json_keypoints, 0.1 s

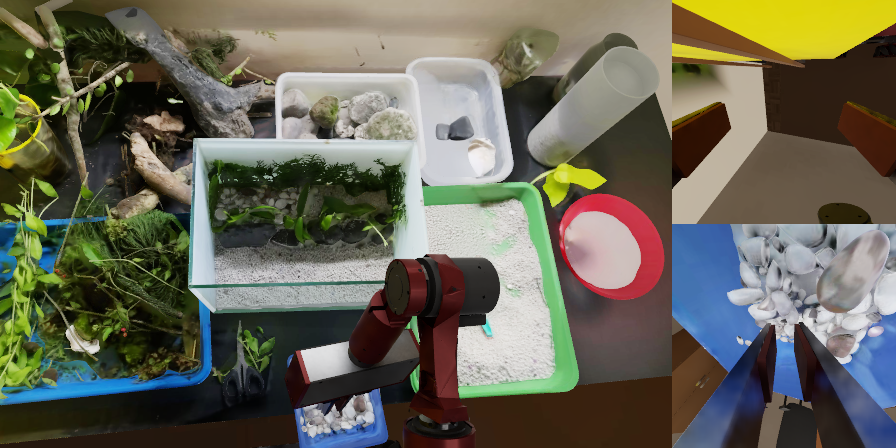R 387 -118 60, -39 20 -90, 12 -96 -27, 14. L 342 497 392, 29 0 -96, -96 -1 -29, 92. Camera 418 -54 780, 31 -12 -94, -8 -99 10
{"right": {"points": [433.5, -142.6, 167.8, 384.7, -102.0, 64.6, 388.8, -134.4, 55.5]}, "left": {"points": [307.6, 496.8, 507.0, 288.6, 496.6, 376.1, 395.5, 497.4, 408.1]}}

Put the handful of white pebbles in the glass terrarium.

{"right": {"points": [432.7, -141.6, 166.2, 384.6, -101.1, 62.6, 388.6, -133.4, 53.6]}, "left": {"points": [307.5, 496.5, 507.0, 288.6, 496.5, 376.0, 395.4, 497.5, 408.1]}}
